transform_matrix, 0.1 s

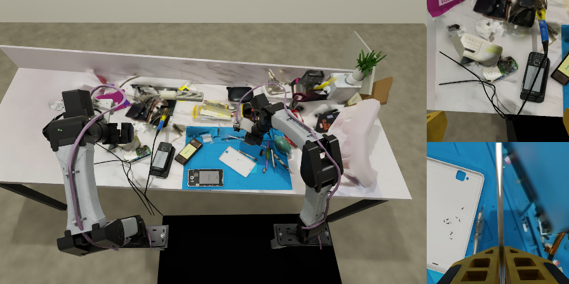R 374 -120 73, 6 30 -95, 94 -34 -5, 4. L 275 356 306, 50 2 -87, 2 -100 -1, 94. Camera -111 46 962, 47 -2 -88, -1 -100 1
right matrix: 0.338 0.940 0.055 0.374 0.892 -0.338 0.301 -0.120 0.301 -0.053 -0.952 0.073; gripper: 0.004
left matrix: 0.868 0.018 0.497 0.275 0.010 -1.000 0.019 0.356 0.497 -0.011 -0.868 0.306; gripper: 0.094

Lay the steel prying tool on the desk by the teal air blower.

right matrix: 0.472 0.871 0.137 0.362 0.830 -0.491 0.263 -0.162 0.296 -0.011 -0.955 0.099; gripper: 0.000
left matrix: 0.843 -0.100 0.529 0.271 -0.083 -0.995 -0.056 0.340 0.532 0.004 -0.847 0.288
